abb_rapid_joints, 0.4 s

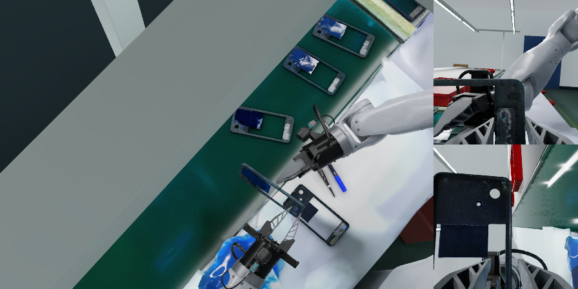R joints -43 -35 -5 -88 135 26 40, 377 -24 161, 27 96 -3, -8 -1 -100, 20. L joints 69 -35 -28 -91 -61 -33 -53, 304 24 197, 8 -99 15, -99 -7 7, 22. Camera 331 253 1390, 17 -19 -97, -75 -66 0
T_ROB_R: MoveAbsJ [-43.2,-35.2,-4.6,-88.3,135.1,25.7,39.7], vmax, fine, tool0;
T_ROB_R: g_MoveTo 20.1;
T_ROB_L: MoveAbsJ [69.3,-34.9,-27.6,-91.4,-61.5,-32.7,-53.3], vmax, fine, tool0;
T_ROB_L: g_MoveTo 22.2;

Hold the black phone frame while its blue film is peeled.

T_ROB_R: MoveAbsJ [-44.7,-38.4,-4.1,-85.2,135.4,26.6,44.7], vmax, fine, tool0;
T_ROB_R: g_MoveTo 20.4;
T_ROB_L: MoveAbsJ [72.1,-35.8,-28.2,-91.7,-66.1,-36.9,-55.1], vmax, fine, tool0;
T_ROB_L: g_MoveTo 0.0;
